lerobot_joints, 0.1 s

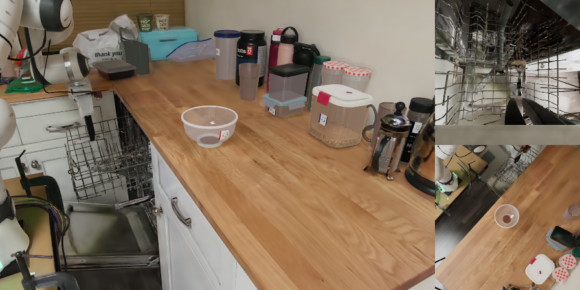R joints 49 42 16 -97 -27 114 126, 299 495 -129, 2 -40 -91, -3 -91 40, 14. Camera 163 -726 430, 44 77 -46, 87 -49 1
{"j1.pos": 49.4, "j2.pos": 42.4, "j3.pos": 15.6, "j4.pos": -97.0, "j5.pos": -26.6, "j6.pos": 114.0, "j7.pos": 125.8, "grip.pos": 17}

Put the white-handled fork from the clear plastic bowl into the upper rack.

{"j1.pos": 50.1, "j2.pos": 48.4, "j3.pos": 14.3, "j4.pos": -93.9, "j5.pos": -28.4, "j6.pos": 117.6, "j7.pos": 127.1, "grip.pos": 0}
